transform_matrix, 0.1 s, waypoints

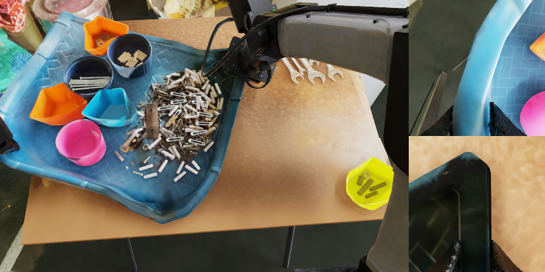R 461 -136 21, 43 -1 -90, -36 -92 -16, 25. L 267 317 73, 23 -4 -97, 54 -82 16, 25. Camera 52 3 553, 42 -6 -91, -7 -100 4
right matrix: 0.832 -0.355 0.426 0.461 -0.389 -0.921 -0.009 -0.136 0.396 -0.158 -0.905 0.021; gripper: 0.025
left matrix: 0.807 0.544 0.228 0.267 0.566 -0.823 -0.038 0.317 0.167 0.160 -0.973 0.073; gripper: 0.025

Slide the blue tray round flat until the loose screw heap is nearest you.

right matrix: 0.836 -0.340 0.431 0.464 -0.373 -0.928 -0.007 -0.138 0.403 -0.155 -0.902 0.022; gripper: 0.000
left matrix: 0.778 0.583 0.233 0.252 0.605 -0.795 -0.031 0.307 0.168 0.165 -0.972 0.073; gripper: 0.000
